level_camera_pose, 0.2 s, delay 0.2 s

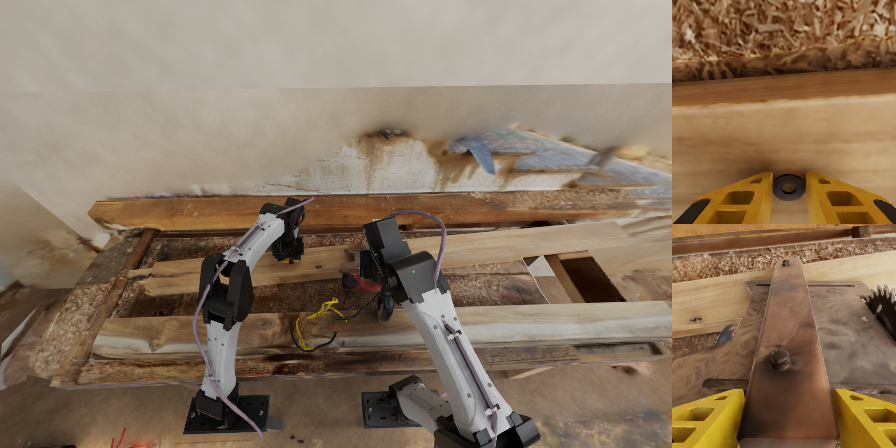R 106 577 343, 1 81 59, 100 1 -2, 46. L -154 783 480, 0 100 5, 100 0 5, 17. Camera 871, 0 78 63, 100 0 0
R527644336501581559600501498046 L462696370500600505600500505017

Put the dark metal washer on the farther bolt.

R526644336501581559600500498066 L461696369499600503600501506000
